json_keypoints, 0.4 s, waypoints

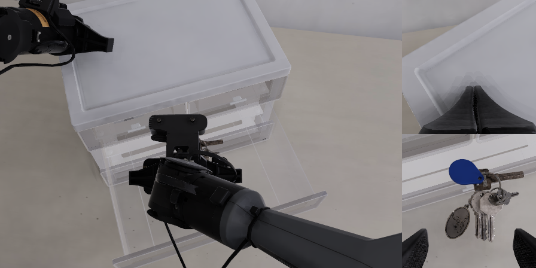R 262 29 126, 47 6 -88, 15 -99 2, 76. L 433 225 243, 69 -11 -72, -17 -99 -1, 0. Camera 17 -29 717, 47 7 -88, 14 -99 0
{"right": {"points": [206.1, 21.5, 231.6, 255.1, 75.9, 125.1, 269.6, -18.9, 126.6]}, "left": {"points": [350.6, 238.1, 328.6, 431.6, 215.0, 242.6, 434.9, 234.8, 242.7]}}

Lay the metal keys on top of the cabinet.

{"right": {"points": [213.3, 23.9, 216.2, 262.7, 78.3, 109.8, 276.6, -17.3, 111.2]}, "left": {"points": [350.9, 238.2, 322.7, 429.0, 215.7, 233.9, 432.2, 235.4, 234.0]}}
